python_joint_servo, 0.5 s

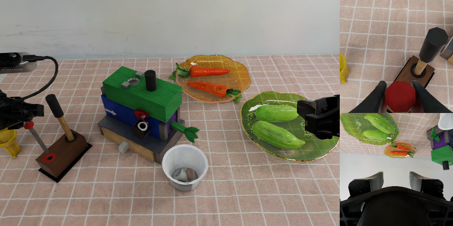R joints 32 52 -46 -34 37 42, 276 -204 272, 84 13 -53, -16 99 0, 51. L joints 4 71 -53 -2 35 1, 342 314 198, 65 5 -76, 6 -100 -1, 19. Camera 13 19 529, 70 1 -71, -1 -100 -3
right.servo_j([0.565, 0.902, -0.809, -0.593, 0.652, 0.730])
right.gripper.move(0.051)
left.servo_j([0.068, 1.243, -0.933, -0.030, 0.610, 0.010])
left.gripper.move(0.019)

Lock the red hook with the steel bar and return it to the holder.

right.gripper.move(0.052)
left.servo_j([0.074, 1.254, -0.906, -0.033, 0.575, 0.007])
left.gripper.move(0.000)
